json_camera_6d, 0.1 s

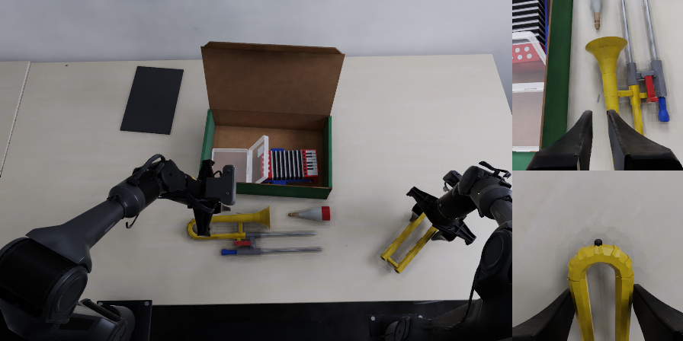R 402 131 890, -9 47 88, 70 66 -29, 55. L -71 77 849, 48 29 83, -2 95 -32, 14. Camera 911, -1 -39 -92
{"right": {"position": [0.402, 0.131, 0.890], "rotation": [0.714, -0.585, 0.384, 0.695, 0.660, -0.286], "gripper": 0.055}, "left": {"position": [-0.071, 0.077, 0.849], "rotation": [0.879, -0.134, -0.457, -0.021, 0.948, -0.317], "gripper": 0.014}}

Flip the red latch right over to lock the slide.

{"right": {"position": [0.378, 0.134, 0.887], "rotation": [0.809, -0.483, 0.334, 0.578, 0.757, -0.305], "gripper": 0.014}, "left": {"position": [-0.072, 0.119, 0.850], "rotation": [0.887, -0.178, -0.426, 0.014, 0.933, -0.361], "gripper": 0.016}}
